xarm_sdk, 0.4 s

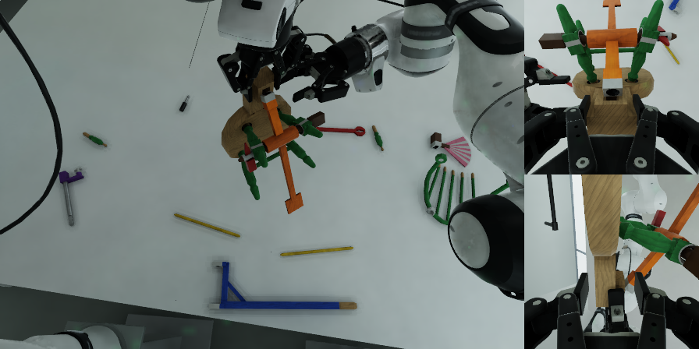R 546 6 338, -66 75 -1, -75 -66 -1, 49. L 497 55 378, 5 2 -100, -61 79 -2, 53. Camera 140 8 756, 45 5 -89, 14 -99 1
right.set_servo_cartesian([545.7, 6.5, 338.1, -124.9, 89.4, 6.2])
right.set_gripper_position(479)
left.set_servo_cartesian([496.7, 55.3, 377.6, -179.1, 3.1, -142.1])
left.set_gripper_position(518)

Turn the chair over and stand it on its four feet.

right.set_servo_cartesian([542.6, 22.0, 340.0, 41.2, 89.6, 170.5])
right.set_gripper_position(483)
left.set_servo_cartesian([496.4, 54.9, 377.5, -179.1, 3.1, -142.1])
left.set_gripper_position(129)
